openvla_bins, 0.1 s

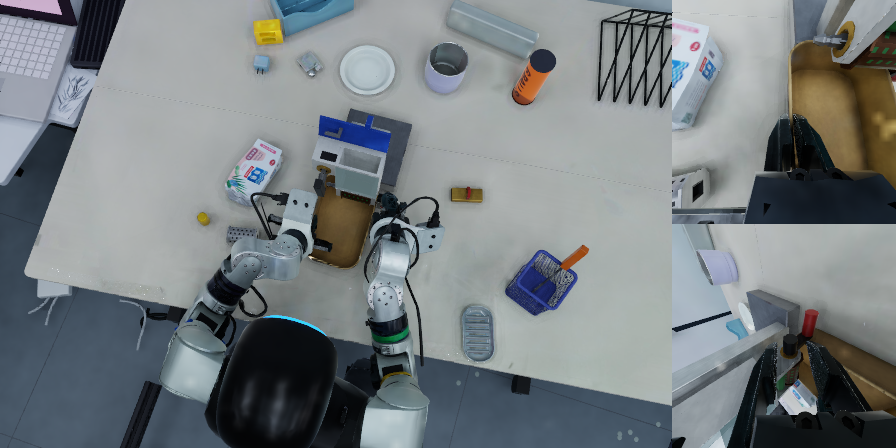R 89 -34 1103, 3 -52 85, -18 84 51, 31. L -44 -14 1148, 25 -42 87, 96 24 -16, 3. Camera 1130, 0 -28 -96

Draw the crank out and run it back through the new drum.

128 126 130 128 128 128 95 128 128 128 128 128 128 3
